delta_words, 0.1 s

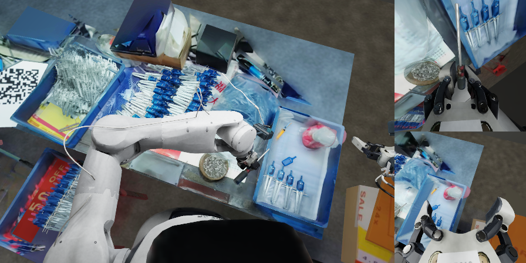R 537 734 246, 1 58 82, 100 0 -2, 126. L 187 879 190, 36 91 -20, 63 -39 -67, 16. Camera 1001, 0 94 34, 100 0 0

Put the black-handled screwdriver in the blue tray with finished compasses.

R right 0 L right 34 near 8 tipnear 1 ccw 3 tipright 2 close 16
